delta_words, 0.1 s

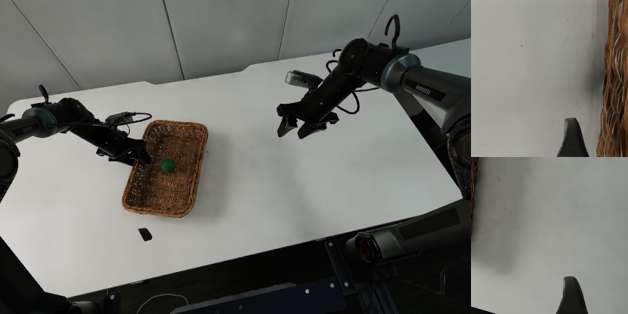R 142 499 340, -39 92 -7, 91 39 14, 55. L -284 623 325, 40 92 -4, 91 -40 -10, 54. Camera 683, 0 88 47, 100 0 0

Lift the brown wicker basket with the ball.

R right 0 close 1 L right 3 down 7 near 1 tipaway 0 close 40
